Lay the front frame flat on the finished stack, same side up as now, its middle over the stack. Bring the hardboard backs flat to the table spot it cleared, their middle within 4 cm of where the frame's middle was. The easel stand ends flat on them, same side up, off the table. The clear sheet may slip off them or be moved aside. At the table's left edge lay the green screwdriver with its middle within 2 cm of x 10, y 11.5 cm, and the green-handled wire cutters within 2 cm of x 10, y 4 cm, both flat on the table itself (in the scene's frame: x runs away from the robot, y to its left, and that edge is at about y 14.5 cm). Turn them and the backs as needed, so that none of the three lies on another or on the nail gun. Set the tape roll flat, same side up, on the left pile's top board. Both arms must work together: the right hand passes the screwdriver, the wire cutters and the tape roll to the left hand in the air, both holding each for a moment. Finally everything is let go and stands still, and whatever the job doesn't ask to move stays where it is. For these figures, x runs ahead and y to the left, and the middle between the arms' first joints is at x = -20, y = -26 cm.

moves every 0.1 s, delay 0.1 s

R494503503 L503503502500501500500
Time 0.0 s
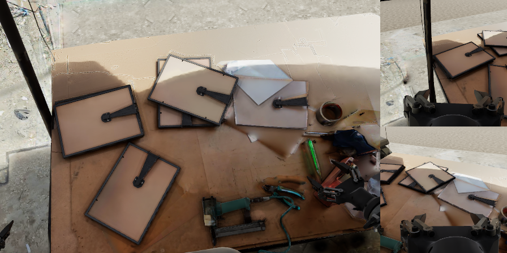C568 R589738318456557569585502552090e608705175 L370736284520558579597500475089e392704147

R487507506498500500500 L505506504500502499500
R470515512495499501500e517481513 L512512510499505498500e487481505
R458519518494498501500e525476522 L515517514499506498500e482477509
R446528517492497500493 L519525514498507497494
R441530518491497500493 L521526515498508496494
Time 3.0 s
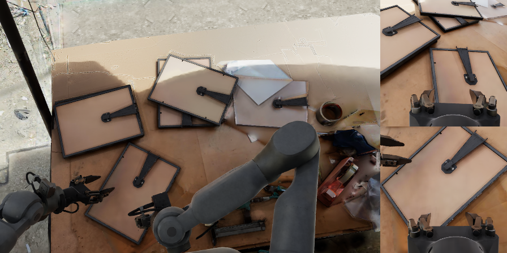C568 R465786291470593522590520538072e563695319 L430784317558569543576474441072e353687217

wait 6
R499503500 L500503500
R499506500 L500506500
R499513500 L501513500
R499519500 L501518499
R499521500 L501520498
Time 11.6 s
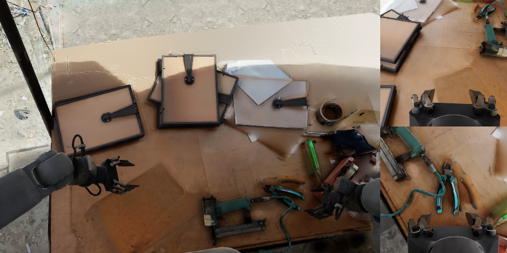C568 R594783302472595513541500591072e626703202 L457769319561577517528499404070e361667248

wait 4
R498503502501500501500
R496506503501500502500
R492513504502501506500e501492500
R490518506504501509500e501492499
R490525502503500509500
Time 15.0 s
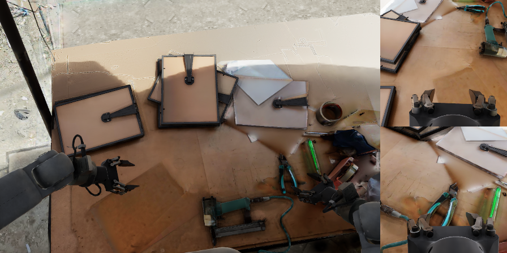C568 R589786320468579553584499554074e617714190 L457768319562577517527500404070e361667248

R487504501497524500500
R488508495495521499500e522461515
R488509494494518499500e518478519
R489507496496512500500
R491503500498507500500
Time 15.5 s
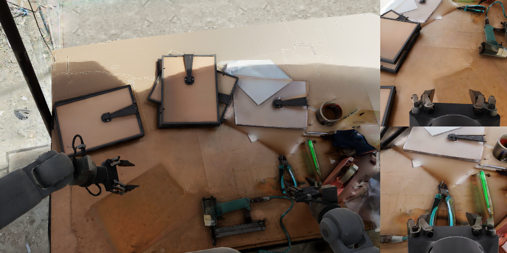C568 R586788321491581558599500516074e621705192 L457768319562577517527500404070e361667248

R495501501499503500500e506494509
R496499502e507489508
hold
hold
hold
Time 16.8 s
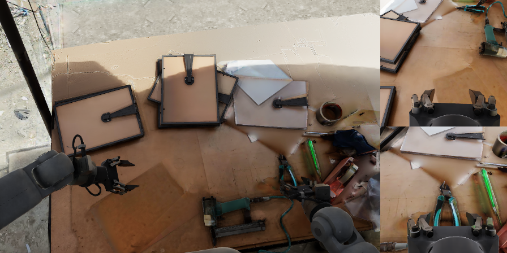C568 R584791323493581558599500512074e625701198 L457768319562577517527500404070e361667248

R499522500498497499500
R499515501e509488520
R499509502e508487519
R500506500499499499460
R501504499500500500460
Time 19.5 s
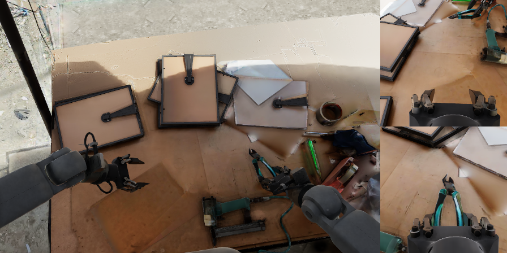C568 R558789329468583547583500556057e632689226 L465769321562577517527500404070e364667256

R430487516501466500490 L512504504
R430487514501466500490 L513503504
R430486511502466500490 L513503504
R429487507502466501490 L513503503
R429487503502466501490 L512504503
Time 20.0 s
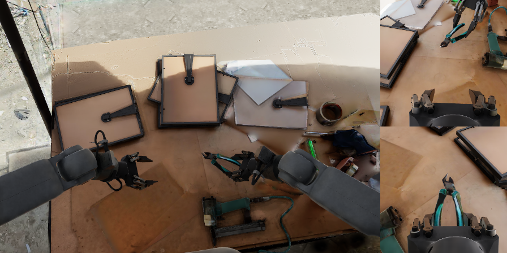C568 R526785332447583521538501592057e629687259 L471771323562577517527500404070e368667262

R430487501502466500490 L512504504
R432487497502467500490 L513504504
R435488496501468501490 L513505504e506507511
R450491495501476501490e463497548 L514509504e507510512
R463493498502483500490e471499533 L514512504
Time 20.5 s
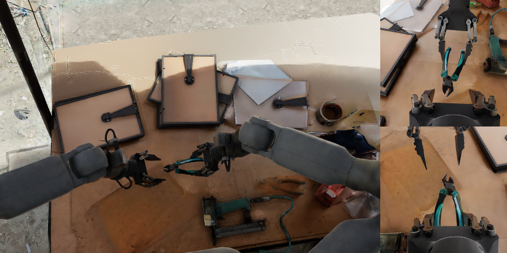C568 R498781329443582492488501599057e613683289 L477772325562577517527500404070e371668267

R478495496500491501490 L513514503
R487496498500496501490 L512515503
R494498499 L509512503
R495497499 L506508502
R496497499 L503504502
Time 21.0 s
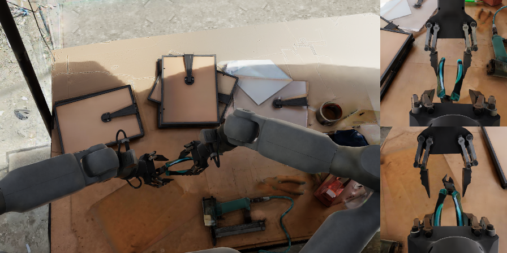C568 R490780329446583485474500597057e605683297 L483778326562577517527500404070e375672273

R496497499 L501502501
R496497499
R497498499
R498499499
hold
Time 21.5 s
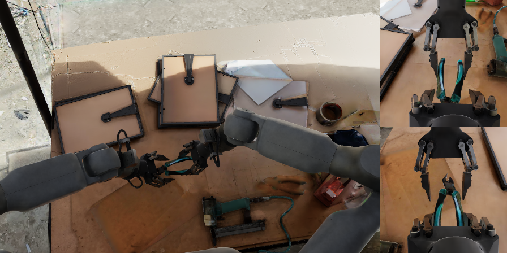C568 R489779329445582485473500596057e605683297 L484779327561577517527500404070e375673274

hold
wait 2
L500500500500500500460
L500500500500500500460
L500500500500500500464
L501500498500500499473
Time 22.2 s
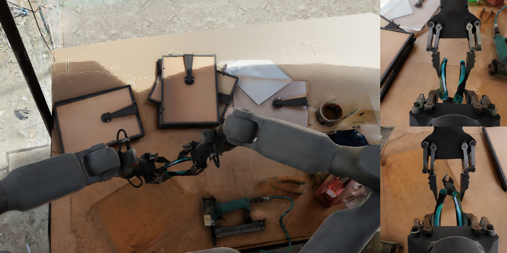C568 R489779328445582484473500596057e605683297 L483779327561577518528500404051e376673274

L501500498500500499473
L501500498500500500473
hold
hold
hold
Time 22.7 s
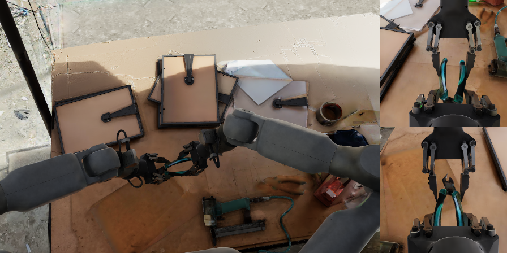C568 R489780328445582484473500596057e605683297 L483779327562577518528500404051e375673274

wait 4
R500499501501501500520
R500499501501501500520
R500499500500500500518
R502501498499500500506
R502502498 L499500503
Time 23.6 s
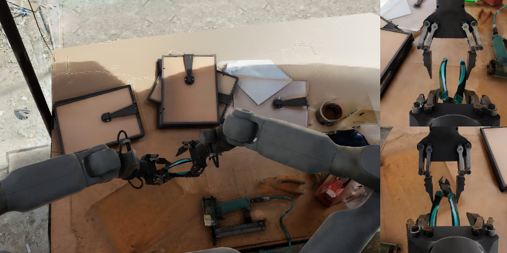C568 R488779329444582486474499596076e605683297 L484779326562577517528500404051e375673274

R502502498 L499500503
R501502498 L499500502
R501502498 L499500502
R502499499 L499500502
R503497500 L499500502
R509491503 L498500500
R514486504500501500500 L497501499500499500490
R527488509501508500490 L485504496500492500490
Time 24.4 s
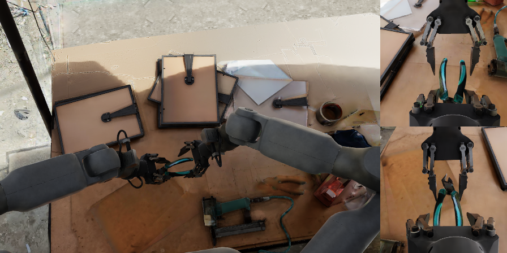C568 R491777328445582485473500596076e608683295 L483779327561577518528500404051e374673273

R538493512502513500490 L474507492500487500490
R552503515502520500486 L459512483499479499490
R560510517502525500491 L450514478499473499490
R566514514501527500488 L444516470498471499490
R567515512501528500491 L446514467498471499490
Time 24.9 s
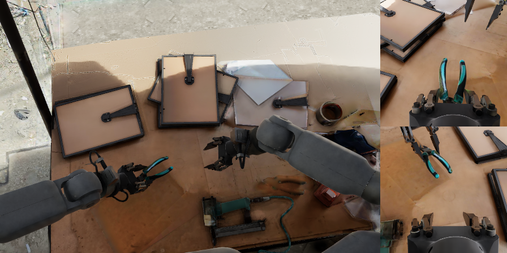C568 R513777336443582504503497600060e621684276 L463784324551576540560502420051e363678254

R568514510502529500488 L446512466498470499490
R568514508501528500491 L448511464498470498490
R569512506501528500488 L449509463499471498490
R570511507501529499491 L448508462499471499490
R569510504501528499487 L449506461499471499490
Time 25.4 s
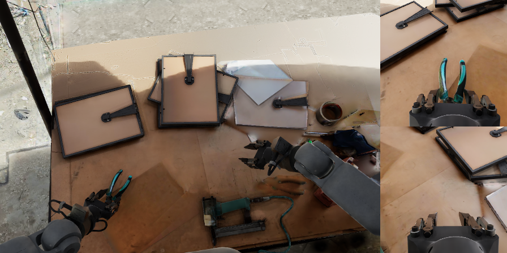C568 R545784343453582533550493587043e632688249 L432789308522576561593501464051e354686219

R569509503501528498491 L450504460499471499490
R570508501500528498494 L456503462499474499490
R568506500500528499500 L462502466499477499490
R569504500501528499500 L475501476500485499490
R570504499501528498500 L486501484500491499490
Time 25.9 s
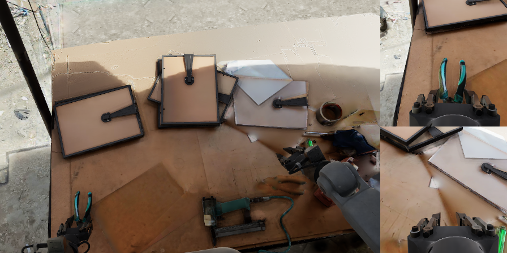C568 R579787346477582552585491552033e633690229 L408791291493576564600501510051e358690188

R565502498500526498500e498496483 L496500493500496499490e502496495
R558501497500523498500e499493490 L500500497e499496502
R542500498500516498500 L502499499
R528501498500510499500 L502499499
R514499500501505499500 L503499499
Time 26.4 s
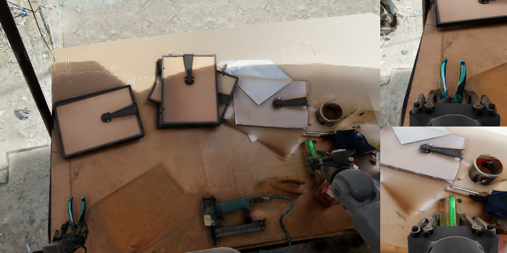C568 R606788345500582557598488517033e632690222 L405791288490576564599500516051e360689184

R507499501 L503499500
Re500496502
hold
hold
hold
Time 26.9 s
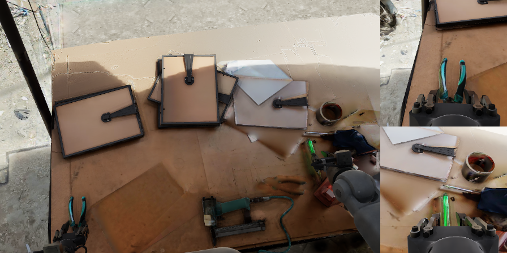C568 R609788345502582557598487514033e632689222 L406791288490576564599500516051e360689184

hold
hold
hold
hold
hold
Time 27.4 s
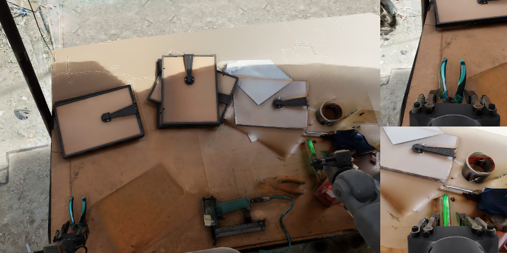C568 R608788345502582557598487514033e632689222 L406791288490576564599500516051e360689184

R500503502 L500503500
R500506503 L500506499
R500514504 L498512499
R501519506499499500500 L497516499
R500521506e502494521 L497516499
R500519506e502494521 L498513498
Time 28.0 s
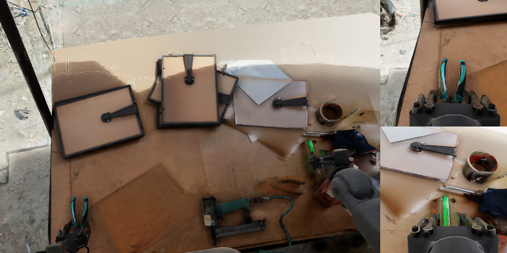C568 R609793348502582558598487514033e633689227 L407795288491576564599499516051e358689189

R500515503 L497509499499500501515
R500510501 L497505499499500501515
R500506500499499500468 L498503500500500501513
R500504499499499500468 L498502499
R500503499500500500478 L498502499
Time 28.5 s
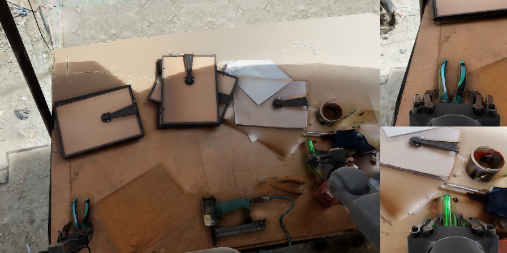C568 R609798350502582557598487515017e633687233 L407797288490576564599500515064e356689194

R500502498500500500489 L497502498
R500502498499500500489 L497502499
R500502498499500500489 L498502499
R500502498
R500502498
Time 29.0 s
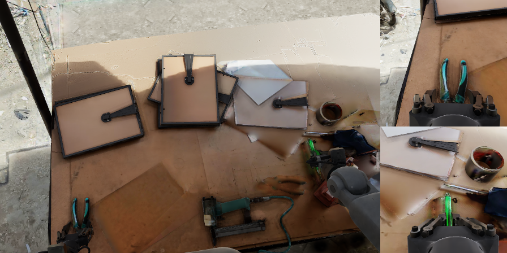C568 R609798350502582557598487515012e633687233 L406798288490576564599500515064e356689194

R500502498
R500502498
R500502498
R500502498
R500502498
R500502498
R500498498 L500496499
R500494498 L500492498
R494486499500498500490 L505484499500502499500
R488478502501495501490 L510479501500504499500
R472475506502489501490 L519478511501509499493
R460477506503484500490 L527480518501514499493
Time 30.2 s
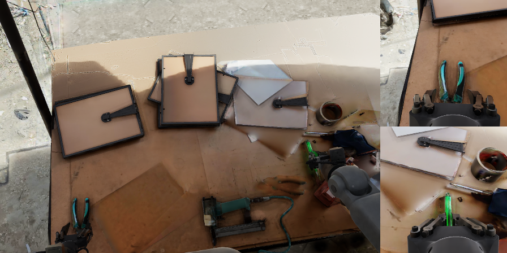C568 R604794348498584555597488522012e633687231 L408793287493577563599500511064e359689187

R444483505502479500490 L532483526502518500490
R437487503502476500490 L535486529502519500494
R432488502502474500490 L535488529501520500492
R432488501502474501490 L534488529501521500494
R432488500501474501490 L535488529501521500492
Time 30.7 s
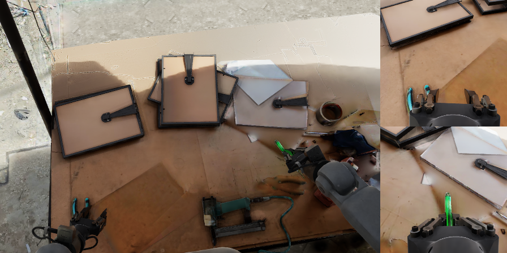C568 R576789347477583551581488557012e633687235 L426787299515577562597499477051e355689200

R432488499502474500490 L535489528501521501494
R431488498502474500490 L536488527502521500492
R430489496502474501490 L536488526502521500494
R430488495502474501490 L535489525501521501492
R430487494502473501490 L536488524501522501494
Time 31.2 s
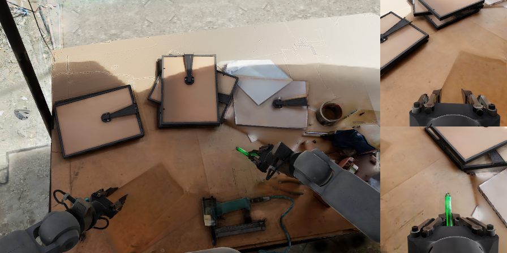C568 R544786342457583535548489587012e631688250 L445782311538577551581499442040e354685224

R430486493502473501490 L536488523501522500500
R431487493502474501490 L535488523501521500500
R431488491502473501490 L536488522502521501500
R431488490502473501490 L537488520502521501500e524479551
R434488489502475501490e471504552 L536490518501520500500e527480548
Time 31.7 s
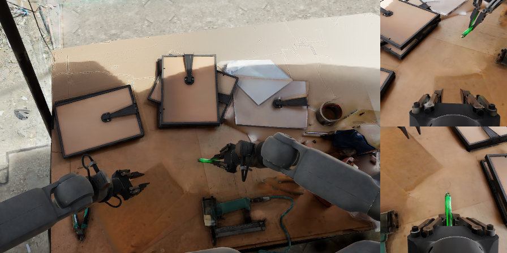C568 R512783334445583511505490599012e623689273 L465777319556577532551499414035e360679250

R437488489502476501490e468503550 L532492517501519501500
R451491491502482501490 L527499515501513501500
R465493494502487501490 L525502514501509500500
R481493499502493501490 L518510507500505500500
R491494503502497501490 L513512506
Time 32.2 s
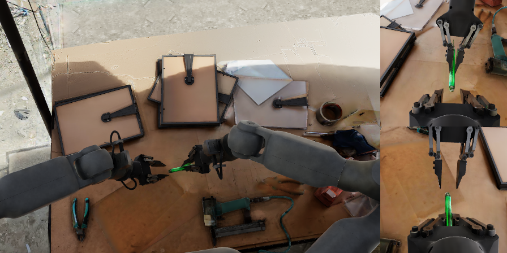C568 R490781328444583495475489596012e611690291 L481777326562577517528500404035e371674269

R497495504 L508510503
R497495503 L506506502
R497495503 L503502502
R497495503 L502500501
R498496502 L501498501
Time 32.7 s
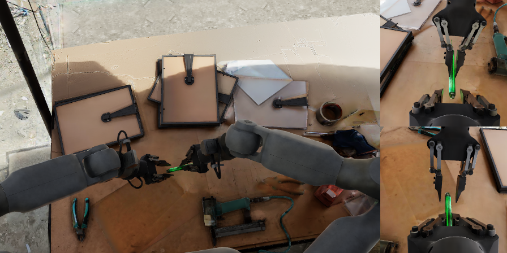C568 R489780328444583495473488596012e610690292 L484781327562577517527500404035e375676274

R499498501 L501498501
hold
hold
hold
L500499500500500500464
L500500500500500500464
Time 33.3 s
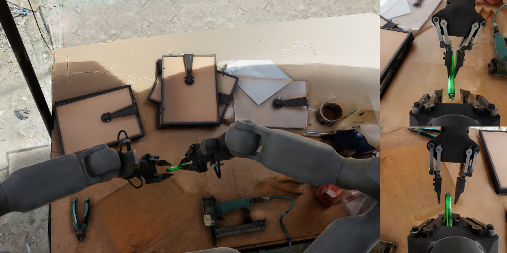C568 R489779328443582495473487595012e610690292 L484780327562577517527500404030e375676274

L500500500500500500476
L500500500500500500488
L500500500500500500488
L500500500500500500488
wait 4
R500500500500500500520
R500500500500500500520
R500500500500500500517
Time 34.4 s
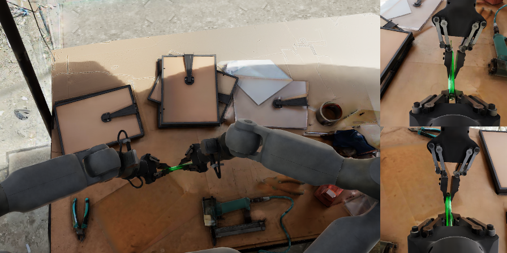C568 R489779328443582495473487595019e610690292 L484780327562577517527500404012e375676274

R500500500500500500505
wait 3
R501498500
R503496500
R510490501499501500505 L498500499500499500490
R516485503499501500505 L496500498500498500490
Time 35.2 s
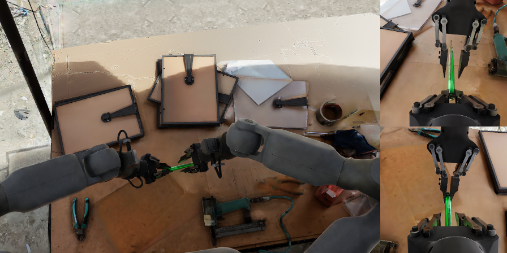C568 R490778328443582495473487595031e612689291 L484780327562577517527500404012e374676272

R530483511500503500511 L483500492500491500490
R541485516500504501508 L472500487500485500490
R555491523499507501513 L457501477499477499490
R563497528498509501509 L449500471499472499490
R568501529498511501513 L444502464499471499490
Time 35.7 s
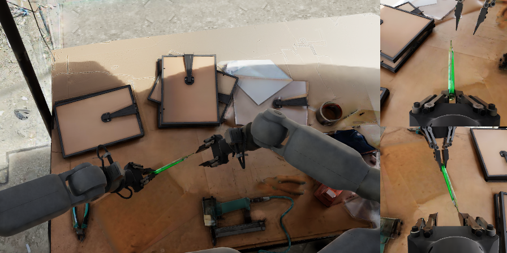C568 R504771333442581496477488597043e619687282 L472780325556577532548501413012e365678261

R569502528498511501509 L446502463499472499490
R570503527498512501513 L445504462499473499490
R570504527499512501510 L447504462499474499490
R570505524498513502514 L447505461499475499490
R570506522498514502509 L448506460499475499490
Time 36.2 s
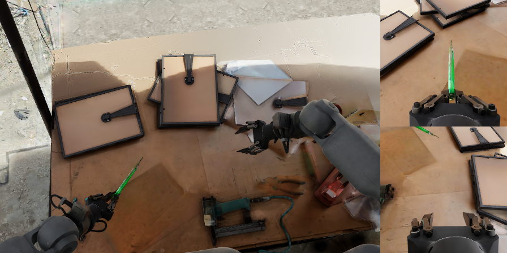C568 R536771348440580504494490599062e626687268 L440782308532577556586501449012e353686218

R570508521498514501513 L448508459499476499490
R570508520497514501509 L449509459500478499490
R570509519497515502513 L448511458500479499490
R570510518498516502509 L448511457499479499490
R571512516498517502510 L450510460499481499490e539484445
